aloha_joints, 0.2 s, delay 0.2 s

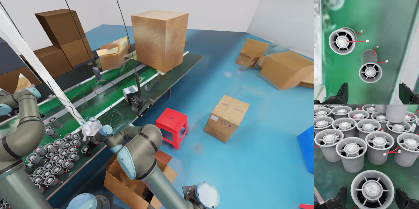R joints 135 -40 84 -166 -57 140, 375 464 36, -6 71 -71, 100 9 0, 75. L joints 125 -45 46 -96 -104 70, 625 830 209, 21 -15 -97, 57 82 0, 77. Camera -89 -65 970, 69 -4 -72, -8 -100 -2
[2.182, -0.786, 0.806, -1.682, -1.821, 1.225, 0.88, 2.351, -0.706, 1.469, -2.901, -0.997, 2.449, 0.85]

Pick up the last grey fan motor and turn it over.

[2.182, -0.786, 0.806, -1.682, -1.821, 1.225, 0.87, 2.354, -0.698, 1.462, -2.904, -0.998, 2.453, 0.40]
